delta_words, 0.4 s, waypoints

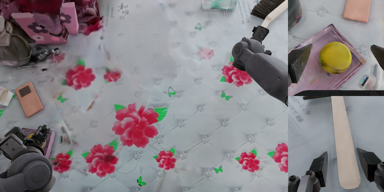R 445 839 649, 42 65 64, 83 1 -56, 48. L -452 752 212, -51 69 51, 71 0 71, 87. Camera 855, -5 90 43, 100 6 0

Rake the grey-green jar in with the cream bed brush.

R right 21 away 42 ccw 11 close 41 L right 0 tipaway 0 open 1
